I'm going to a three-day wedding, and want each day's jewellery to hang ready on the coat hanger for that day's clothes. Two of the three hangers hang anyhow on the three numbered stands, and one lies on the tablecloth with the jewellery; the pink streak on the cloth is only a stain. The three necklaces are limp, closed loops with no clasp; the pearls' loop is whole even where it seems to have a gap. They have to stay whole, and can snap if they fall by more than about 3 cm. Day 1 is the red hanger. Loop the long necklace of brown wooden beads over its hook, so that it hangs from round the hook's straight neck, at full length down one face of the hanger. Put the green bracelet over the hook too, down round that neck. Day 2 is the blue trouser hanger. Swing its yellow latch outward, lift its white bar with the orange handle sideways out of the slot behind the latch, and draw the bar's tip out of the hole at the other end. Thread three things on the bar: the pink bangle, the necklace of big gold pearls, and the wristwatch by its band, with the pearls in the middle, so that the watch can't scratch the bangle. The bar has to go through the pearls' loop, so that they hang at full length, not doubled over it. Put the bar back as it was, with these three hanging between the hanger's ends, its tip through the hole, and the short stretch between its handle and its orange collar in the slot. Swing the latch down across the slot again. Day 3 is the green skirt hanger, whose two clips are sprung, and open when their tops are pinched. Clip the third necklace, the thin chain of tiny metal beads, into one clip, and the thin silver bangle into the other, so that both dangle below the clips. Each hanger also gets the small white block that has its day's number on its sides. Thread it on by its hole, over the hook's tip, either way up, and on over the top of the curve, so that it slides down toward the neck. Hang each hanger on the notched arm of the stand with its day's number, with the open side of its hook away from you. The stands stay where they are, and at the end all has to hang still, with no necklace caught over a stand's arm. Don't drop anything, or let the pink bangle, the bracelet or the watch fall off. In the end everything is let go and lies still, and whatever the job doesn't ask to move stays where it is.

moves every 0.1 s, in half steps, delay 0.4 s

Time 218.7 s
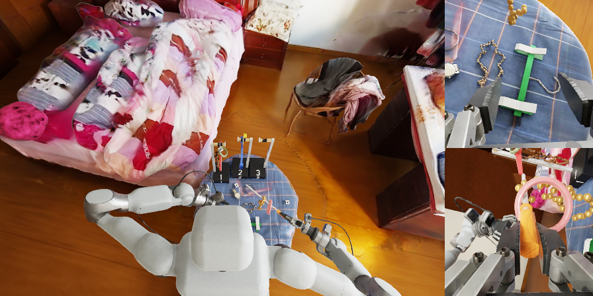C558 R564803339416496555511597523017e626737240 L502815346569572503534471411055e368728322

R510502499493506507490 L504528500495466507500e522522528
R506500501497504504490 L504534501495466509500
L509534507495466511500
L518532512497466510500
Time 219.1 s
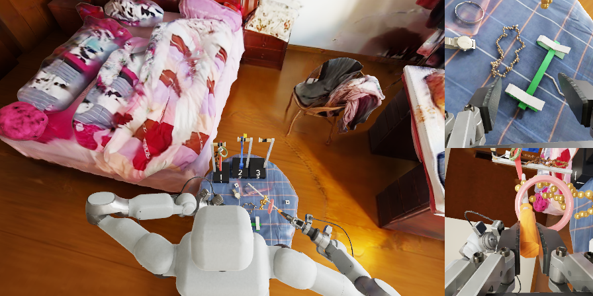C558 R566803339418496558507598517017e625737239 L501821348561577519558472424055e369733323

Re505492509 L523530519499468508500
Re505492511 L523532521497466508500
L519534526497464510500e569570538
L526532527499466510500e579574535
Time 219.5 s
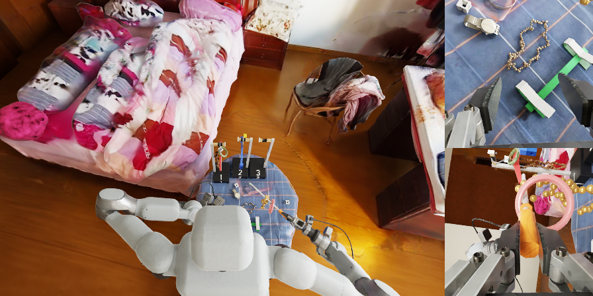C558 R566803339419495559505599515017e625737239 L501828352548582532579476443055e377740330

L530534531499464510500
L535536540501464510500
L540536545501466510500
L538534546501468512500
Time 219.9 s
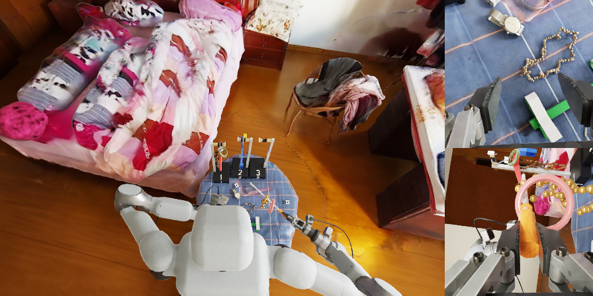C558 R566803339420495559505599515017e626736240 L504835358532585541592482465055e391751339

L533528542503472510500
L528524535501478508500e580508524
L516516518500488504500e549488522
L513508521502490504500
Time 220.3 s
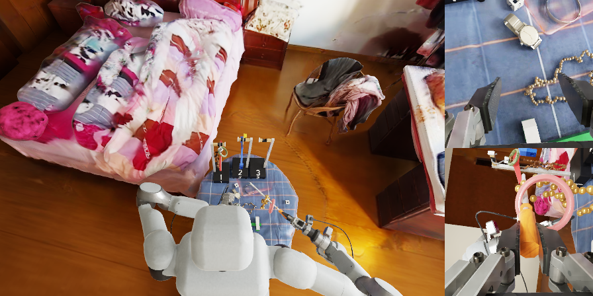C558 R566803339420495559505599515017e626736240 L510842367514587548599491489055e408760346

L510510519502488504500
L516510516500488504500
L513510510500490504500e540486515
L513508508500492502500e536478518
